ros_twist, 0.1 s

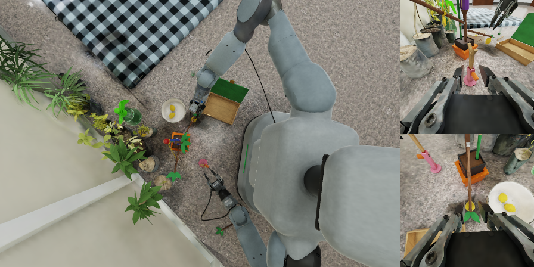R 362 -202 137, 18 55 -82, 95 -30 1, 32. L 234 106 142, 65 -62 -44, -69 -72 0, 36. Camera 286 -44 1251, 2 -6 -100, -99 -15 -1

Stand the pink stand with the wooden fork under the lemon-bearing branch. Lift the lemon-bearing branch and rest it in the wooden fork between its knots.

right_twist: {linear: {x: 0.000, y: 0.055, z: -0.067}, angular: {x: 0.00, y: 0.00, z: 0.00}}
right_gripper: {position: 0.033}
left_twist: {linear: {x: 0.070, y: -0.070, z: -0.037}, angular: {x: -0.01, y: -0.02, z: 0.10}}
left_gripper: {position: 0.036}
